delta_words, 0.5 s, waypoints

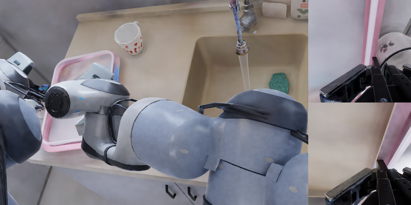R -394 799 570, -3 82 58, -100 -1 -4, 0. L -639 794 587, -3 97 24, -100 -2 -4, 8. Camera 856, -26 81 52, 95 31 0

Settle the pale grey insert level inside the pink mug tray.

R left 27 up 12 near 9 tipnear 5 cw 5 tipleft 20 L right 27 down 1 away 1 tipnear 1 cw 1 tipright 3 close 8
